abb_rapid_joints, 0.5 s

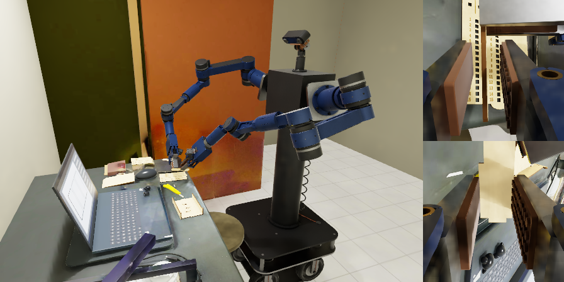R joints -15 68 -45 -10 -45 -17, 589 -30 73, 10 87 -49, -16 50 85, 18. L joints 11 67 -89 -40 39 -109, 551 -7 83, 51 -46 -72, -9 -87 49, 16. Camera 824 1152 641, -32 -88 -34, -94 34 0
T_ROB_R: MoveAbsJ [-14.5,67.9,-45.2,-9.7,-44.9,-16.8], vmax, fine, tool0;
T_ROB_R: g_MoveTo 18.4;
T_ROB_L: MoveAbsJ [11.4,67.4,-88.5,-40.4,39.3,-109.2], vmax, fine, tool0;
T_ROB_L: g_MoveTo 15.8;

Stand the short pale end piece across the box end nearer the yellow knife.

T_ROB_R: g_MoveTo 15.4;
T_ROB_L: MoveAbsJ [12.2,68.9,-86.8,-39.7,38.9,-109.4], vmax, fine, tool0;
T_ROB_L: g_MoveTo 15.7;
